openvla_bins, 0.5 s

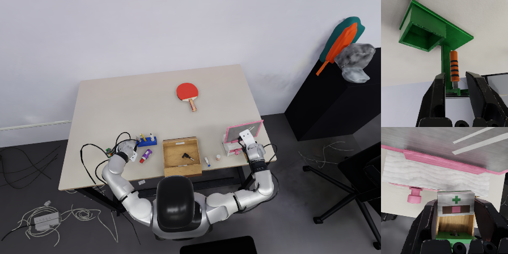R 292 99 1029, 3 -2 100, 89 -45 -4, 40. L -402 142 1073, -62 27 74, -26 81 -52, 23. Camera 1051, -1 -54 -84

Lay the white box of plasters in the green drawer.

140 132 136 129 134 135 0 128 128 128 128 128 128 73
